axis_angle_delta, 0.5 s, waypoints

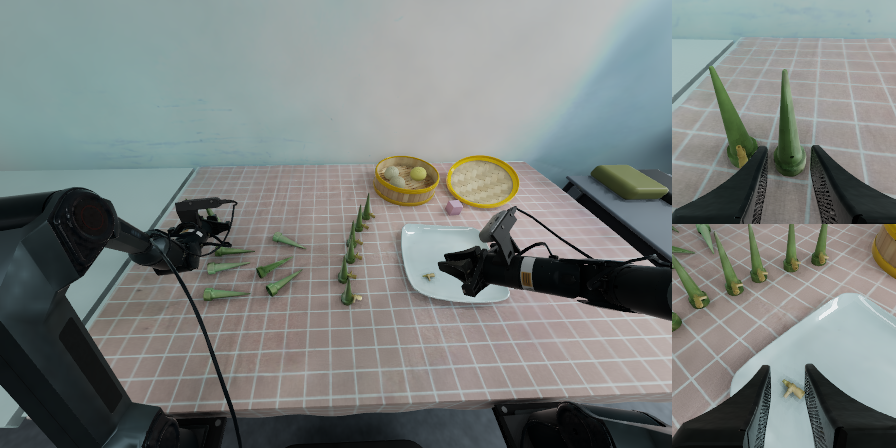R 281 -205 101, 59 54 -60, 67 -74 -1, 23. L 487 402 49, 91 19 -38, 18 -98 -7, 29. Camera 10 49 515, 69 -3 -72, -4 -100 0

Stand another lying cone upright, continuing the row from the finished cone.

right position: 0.0 0.0 0.0; rotation: 0.37 0.77 -0.52 0.1; gripper: 2.3
left position: -2.5 -6.9 2.7; rotation: 0.58 0.55 -0.60 34.8; gripper: 3.1
